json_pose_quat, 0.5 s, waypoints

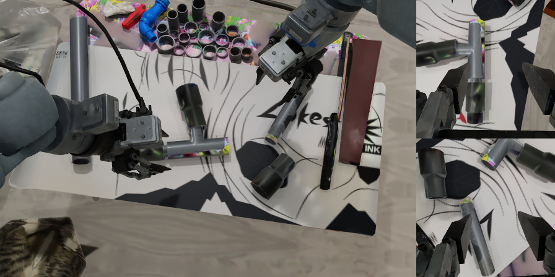R 545 -152 123, -12 33 -94, 85 52 7, 52. L 478 42 128, -1 -56 -83, -99 13 -7, 54. Camera 171 41 1043, 32 -7 -94, -22 -97 0
{"right": {"position": [0.545, -0.152, 0.123], "rotation": [0.134, -0.477, -0.860, -0.118], "gripper": 0.052}, "left": {"position": [0.478, 0.042, 0.128], "rotation": [0.195, 0.621, -0.727, 0.218], "gripper": 0.054}}

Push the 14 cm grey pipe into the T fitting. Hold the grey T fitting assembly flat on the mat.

{"right": {"position": [0.556, -0.202, 0.098], "rotation": [0.122, -0.396, -0.908, -0.065], "gripper": 0.051}, "left": {"position": [0.497, -0.010, 0.108], "rotation": [0.150, 0.634, -0.739, 0.170], "gripper": 0.055}}
